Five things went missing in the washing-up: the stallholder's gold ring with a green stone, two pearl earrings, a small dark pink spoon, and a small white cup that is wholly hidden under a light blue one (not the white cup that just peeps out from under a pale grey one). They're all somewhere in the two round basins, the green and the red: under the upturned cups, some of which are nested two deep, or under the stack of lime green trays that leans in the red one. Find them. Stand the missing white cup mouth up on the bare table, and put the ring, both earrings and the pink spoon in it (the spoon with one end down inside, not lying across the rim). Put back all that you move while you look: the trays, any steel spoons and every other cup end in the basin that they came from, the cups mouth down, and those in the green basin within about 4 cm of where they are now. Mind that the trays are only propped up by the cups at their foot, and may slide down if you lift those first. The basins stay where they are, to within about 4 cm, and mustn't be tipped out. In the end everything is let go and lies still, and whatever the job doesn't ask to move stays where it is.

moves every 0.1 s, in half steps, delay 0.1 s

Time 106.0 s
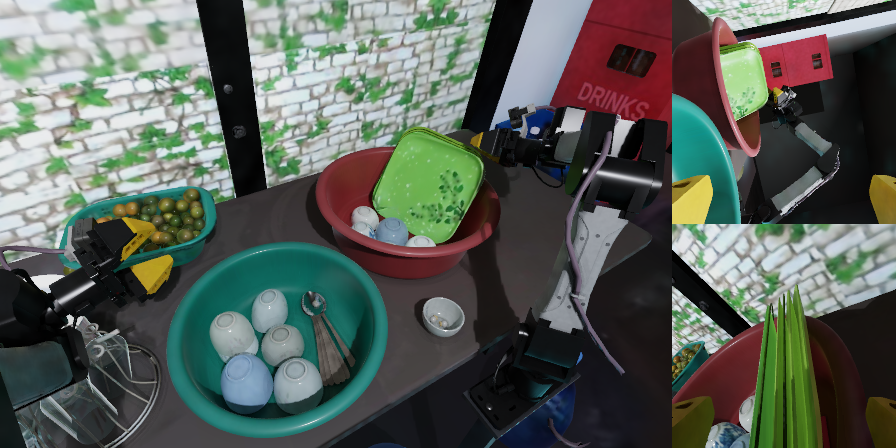C543 R588613447419517556554560559077 L435598348570493571508402482081

R473504487
R475492488
R476486489506502496500
R478482490506502496500
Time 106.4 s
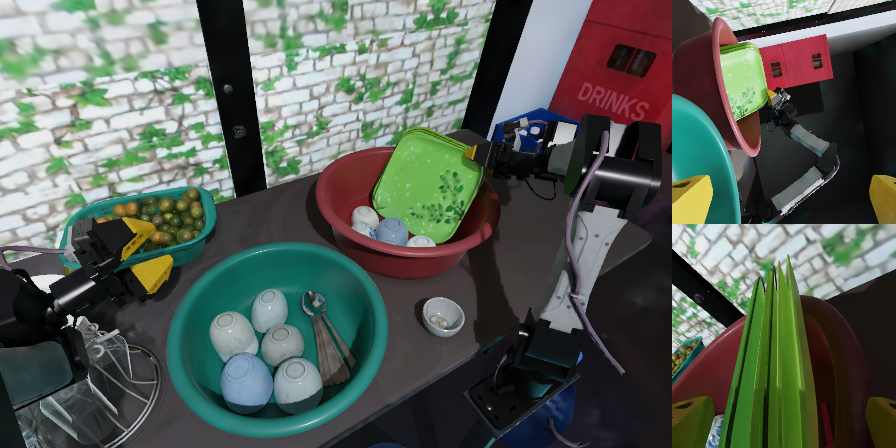C543 R586619445419518556553562557077 L435598348570493571508402482081

R477480492506502496500
R477480492506502496500
R477480492506500496500
R477478492
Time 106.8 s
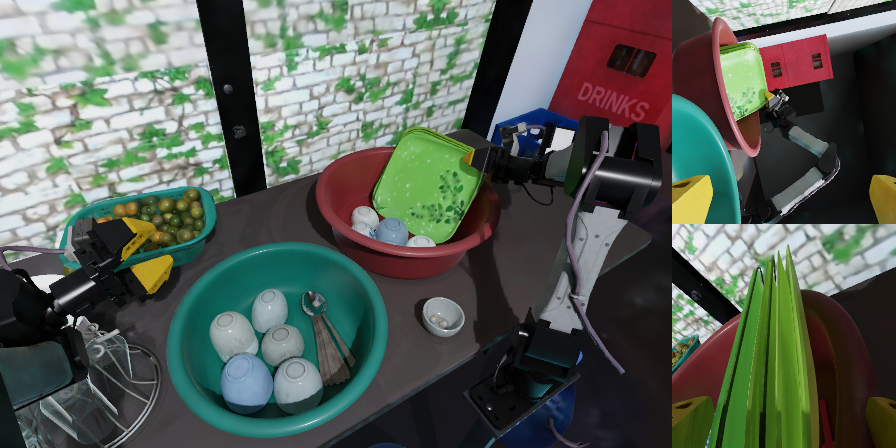C543 R585621443420518557555561558077 L435598348570493571508402482081

R477478494
R477478494
R477478494
R477478494
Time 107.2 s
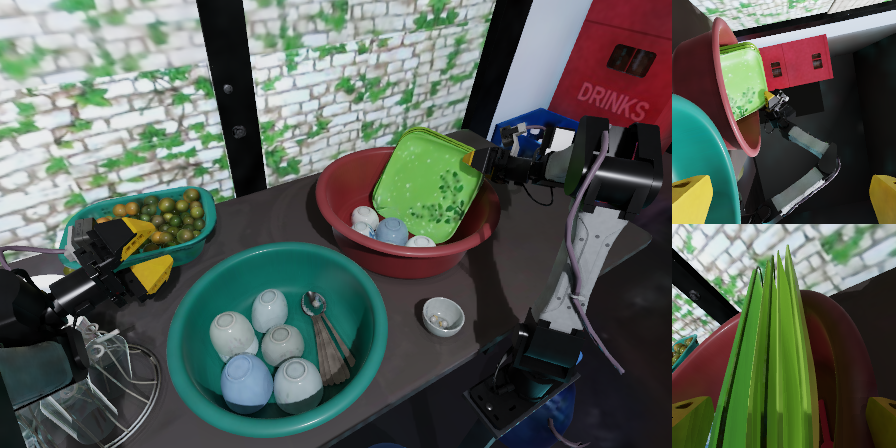C543 R585621443420518557555560558077 L435598348570493571508402482081

R477478494
R479478493
R479480493
R493490497
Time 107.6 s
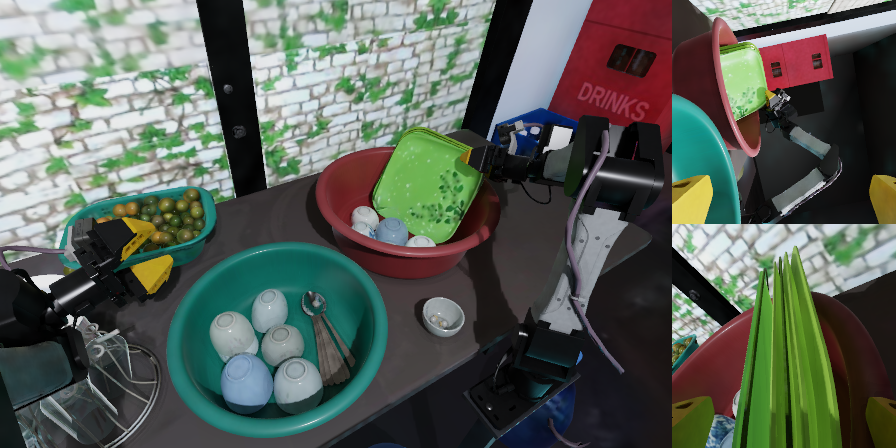C543 R583620443421519558556559558077 L435598348570493571508402482081

R504498500
R506500501
R506500501
R506500501
R506500501
R506500501
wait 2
R505504504500500500460
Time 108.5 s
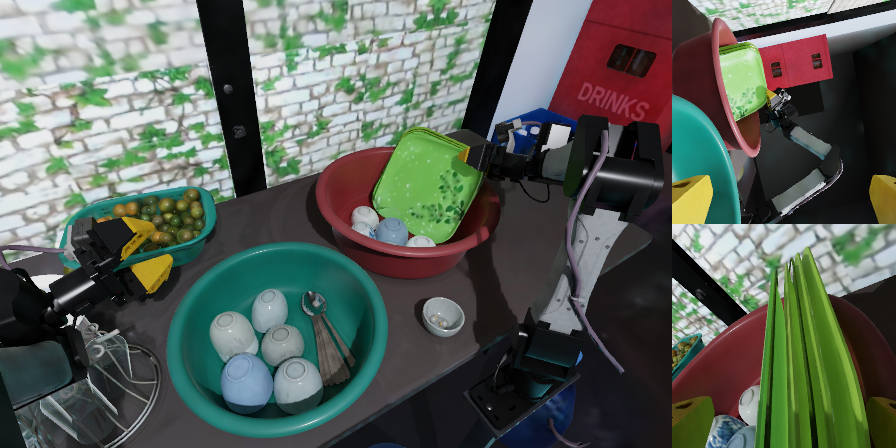C543 R581618442419518556554559559077 L435598348570493571508402482081

R507508508500502500460
R508510511500502500460
R509510509500500500460
R507510508500500500460
